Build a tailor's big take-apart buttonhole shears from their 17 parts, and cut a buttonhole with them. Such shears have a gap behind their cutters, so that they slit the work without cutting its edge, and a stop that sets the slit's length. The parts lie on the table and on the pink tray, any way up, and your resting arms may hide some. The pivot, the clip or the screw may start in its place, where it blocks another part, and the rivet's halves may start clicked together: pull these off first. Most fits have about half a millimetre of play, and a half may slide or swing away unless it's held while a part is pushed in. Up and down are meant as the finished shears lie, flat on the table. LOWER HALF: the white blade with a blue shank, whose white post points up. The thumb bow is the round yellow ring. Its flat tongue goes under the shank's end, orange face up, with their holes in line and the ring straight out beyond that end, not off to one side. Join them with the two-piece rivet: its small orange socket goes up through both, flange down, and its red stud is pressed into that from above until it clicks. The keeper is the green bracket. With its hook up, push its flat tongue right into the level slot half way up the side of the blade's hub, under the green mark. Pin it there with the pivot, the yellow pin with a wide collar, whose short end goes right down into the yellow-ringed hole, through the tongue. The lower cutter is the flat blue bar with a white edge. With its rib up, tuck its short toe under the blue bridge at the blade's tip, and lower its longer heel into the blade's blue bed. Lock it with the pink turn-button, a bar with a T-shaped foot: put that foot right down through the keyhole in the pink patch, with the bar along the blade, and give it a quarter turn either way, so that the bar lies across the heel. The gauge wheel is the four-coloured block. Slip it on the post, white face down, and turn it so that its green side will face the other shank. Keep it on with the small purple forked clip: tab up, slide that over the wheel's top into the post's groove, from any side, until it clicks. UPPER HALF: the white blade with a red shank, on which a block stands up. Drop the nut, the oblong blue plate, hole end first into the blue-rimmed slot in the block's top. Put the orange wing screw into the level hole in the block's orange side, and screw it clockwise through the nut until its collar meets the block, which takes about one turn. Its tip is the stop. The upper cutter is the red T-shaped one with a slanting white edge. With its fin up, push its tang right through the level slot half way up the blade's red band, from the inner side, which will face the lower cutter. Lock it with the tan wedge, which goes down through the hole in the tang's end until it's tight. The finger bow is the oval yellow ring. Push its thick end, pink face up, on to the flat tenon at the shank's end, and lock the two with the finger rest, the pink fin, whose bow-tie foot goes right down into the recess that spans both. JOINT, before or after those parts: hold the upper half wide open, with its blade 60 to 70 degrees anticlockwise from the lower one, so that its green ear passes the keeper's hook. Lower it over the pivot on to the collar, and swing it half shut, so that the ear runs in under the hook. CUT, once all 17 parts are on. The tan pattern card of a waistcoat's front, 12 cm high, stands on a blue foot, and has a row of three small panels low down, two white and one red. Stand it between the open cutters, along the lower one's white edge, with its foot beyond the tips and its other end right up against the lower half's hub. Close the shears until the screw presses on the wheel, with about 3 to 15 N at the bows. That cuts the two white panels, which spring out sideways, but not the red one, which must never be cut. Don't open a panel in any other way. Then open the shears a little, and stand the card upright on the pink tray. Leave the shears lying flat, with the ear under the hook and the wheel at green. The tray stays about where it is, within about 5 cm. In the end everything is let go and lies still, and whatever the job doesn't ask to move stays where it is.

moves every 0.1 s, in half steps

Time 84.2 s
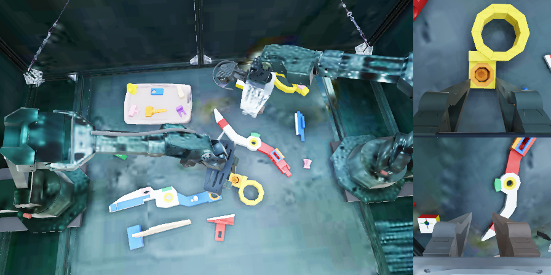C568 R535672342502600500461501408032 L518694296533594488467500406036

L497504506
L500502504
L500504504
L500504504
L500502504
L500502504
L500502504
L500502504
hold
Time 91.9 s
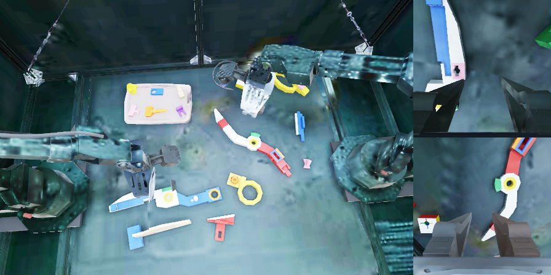C568 R535672342502600500461501408032 L454689294499600501472498596054

L510508445
L508510446
L504510460
L500520476
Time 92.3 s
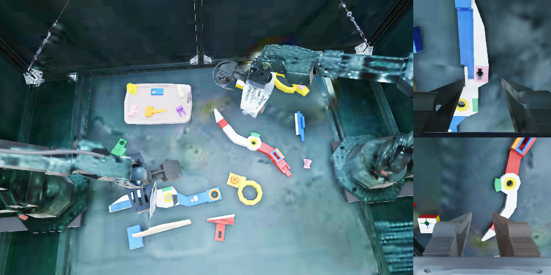C568 R535672342502600500461501408032 L455690286500600502473499596054

L499524486
L501526490
L501522490
L499516494
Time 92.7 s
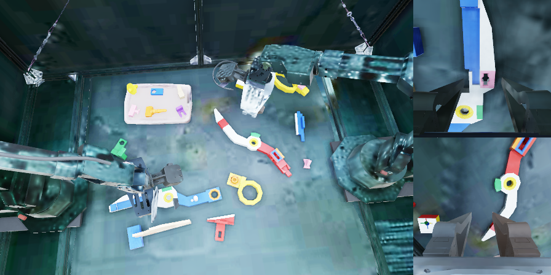C568 R535672342502600500461501408032 L455694284500600501473499596054

L498514496
L498516500
L498518500
L498518500
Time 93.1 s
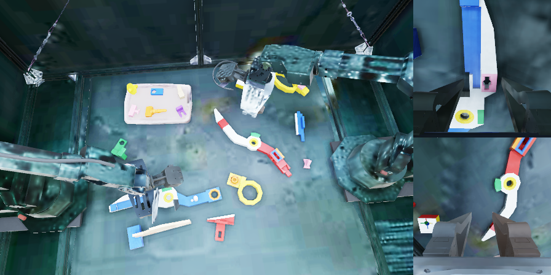C568 R535672342502600500461501408032 L455697284500600501473499596054

L498512500
L498506500
L498504500
L498504500
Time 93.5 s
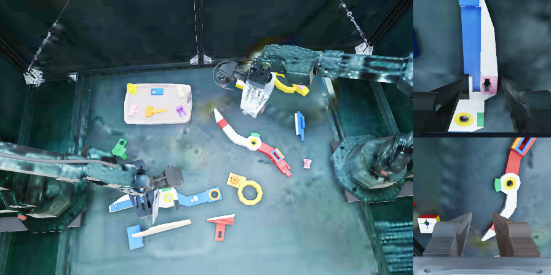C568 R535672342502600500461501408032 L455698284500600501473499596054

hold
hold
L500500500500500500469
L500500500500500500469
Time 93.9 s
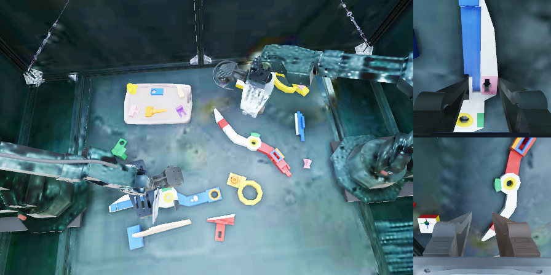C568 R535672342502600500461501408032 L455698284500600501473499596042

L500500500500500500481
L500500500500500500488
L500500500500500500488
L500500500500500500488
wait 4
L504476502
L505452507500502498490
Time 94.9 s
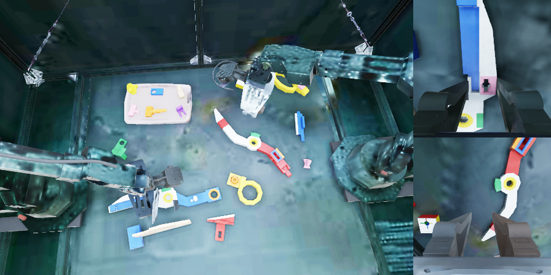C568 R535672342502600500461501408032 L454697284498600501473498596036

L528436541500518498490
L557432576500534496490
L571444608500540496490
L576458622500542496490
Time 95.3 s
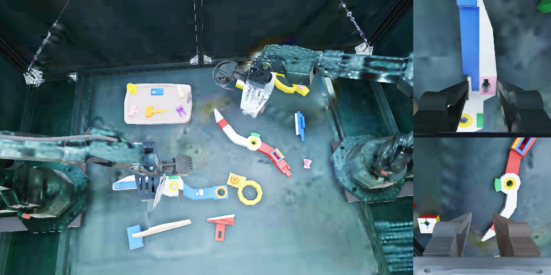C568 R535672342502600500461501408032 L462688296498600502496498600036

L578472625500544498490
L577478627500544498490
L574496618500542498490
L569508612500540498490
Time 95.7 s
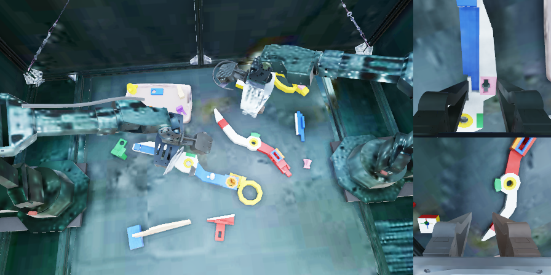C568 R535672342502600500461501408032 L474687316498600501525499597036

L547526573500524498490
L526536541500510496490
L516520518502504496490
L513502509
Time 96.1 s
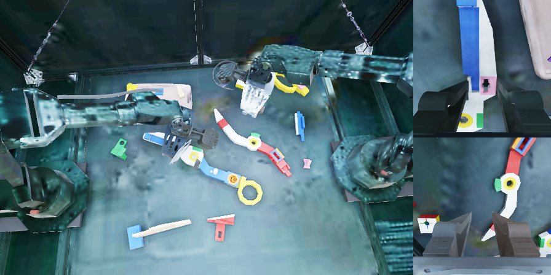C568 R535672342502600500461501408032 L477694323497600501533500595036

L509492507
L511488507
L510488505
L512488505
L510488505
L512486505
L510488505
L512486505
L512486505
L512486505
L511488507
L511494507501500494490
L512502505499500494490
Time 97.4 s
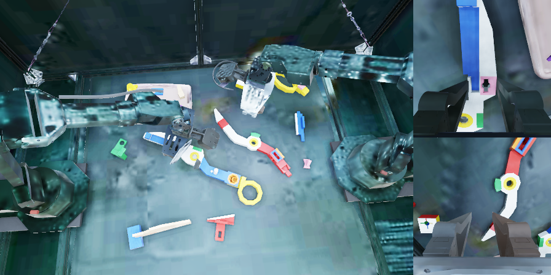C568 R535672342502600500461501408032 L478694323497600501533500594036

L510506503499502494490
L508508505
L504504504
L500500504
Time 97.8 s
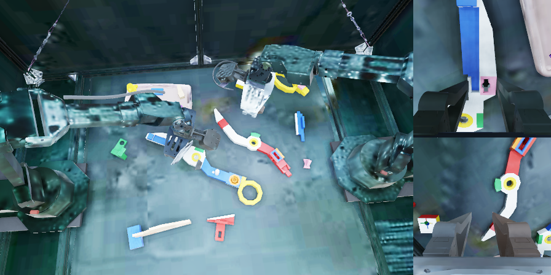C568 R535672342502600500461501408032 L479696323499600501534499594036

L500498504
L500498504
L500496504
L500496504
L500496504
L500496504
L500496504
L500496504
L500496504
L500496502
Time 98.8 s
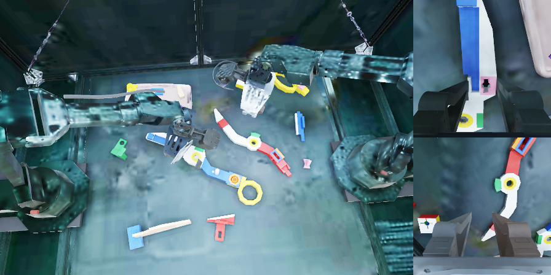C568 R535672342502600500461501408032 L479696323499600501534499594036

L500496502
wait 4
L500500500
L502504502
L502510500
L500516500
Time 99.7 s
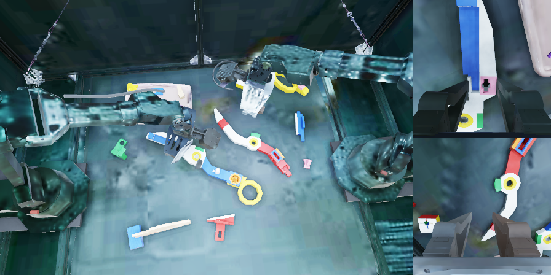C568 R535672342502600500461501408032 L479696324500600501534499594036

L500514500
L498516500498500498490
L496518498
L496516500
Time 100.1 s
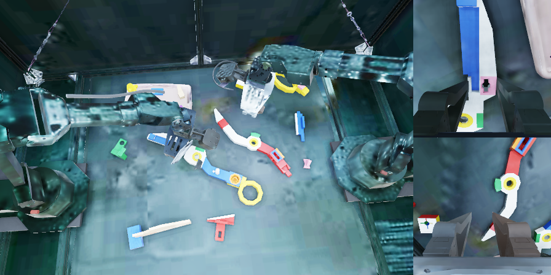C568 R535672342502600500461501408032 L480698324502600501534498594036

L496510498
L498508500
L498508500
L498508500
L498508498
L498508498
L498508498
L498506500
L498506498
L496506498
L496506500
L496506500
L496506498
L496506498
R503504530500508500518 L500502500
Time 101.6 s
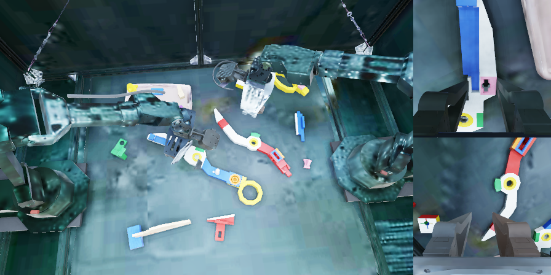C568 R535672342502600500460501408035 L480698324502600501534499594036

R506510559500516500518 L504498500500500500490
R511518604500524500510 L504496500500500498514
R515522632502530500500 L504496500500500498512
R515524646502532502500 L504498498500502500508
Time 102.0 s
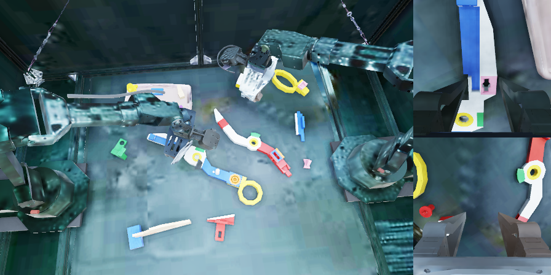C568 R537676358503600500448501415049 L480698324502600500534499594047

R515528648502532500500 L504496500
R513534644502530502500 L502478500
R516540638502528500500 L502460500
R512546602502522500500 L497432512
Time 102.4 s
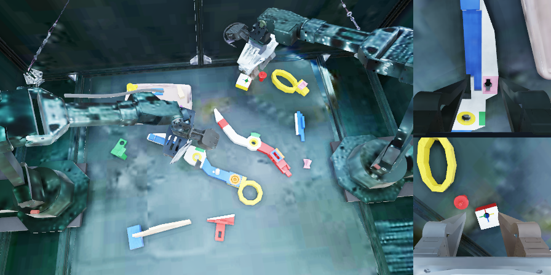C568 R540681378503600500435501424049 L479697323501600500535500594047

R507548569502514502500 L490414521
R500530536502508502500 L458422556
R496508518 L431436581
R497496512 L412468597
